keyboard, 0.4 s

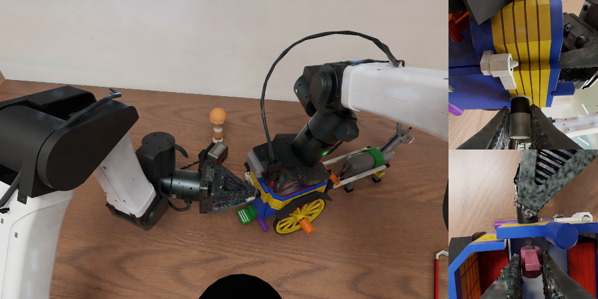R 115 455 355, -38 93 -4, -40 -12 91, 15. L 57 463 337, 99 5 -11, 4 -99 -13, 15. Camera 567, 2 71 70, 100 -3 0

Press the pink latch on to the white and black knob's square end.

R> a6 f1 s4 x3 L> x3
